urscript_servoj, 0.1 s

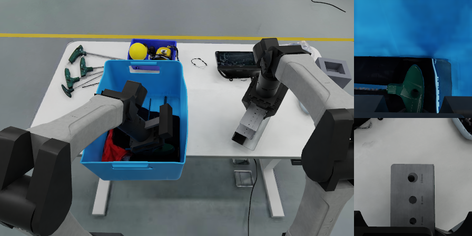R joints 6 117 104 -63 14 36, 416 -224 99, 26 -22 -94, -54 -84 5, 52. L joints -16 98 67 -49 28 70, 301 120 48, 2 -50 -87, -100 -3 0, 24. Camera -26 38 685, 58 -1 -82, 2 -100 2
servoj([0.1036, 2.0367, 1.8187, -1.1078, 0.2518, 0.6341]) # right
rq_move(75) # right
servoj([-0.2730, 1.7120, 1.1662, -0.8519, 0.4932, 1.2224]) # left
rq_move(174) # left

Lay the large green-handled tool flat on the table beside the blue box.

servoj([-0.0965, 1.9977, 1.8051, -0.9854, 0.0365, 0.0472]) # right
rq_move(216) # right
servoj([-0.2846, 1.7357, 1.1722, -0.8538, 0.5085, 1.2162]) # left
rq_move(255) # left
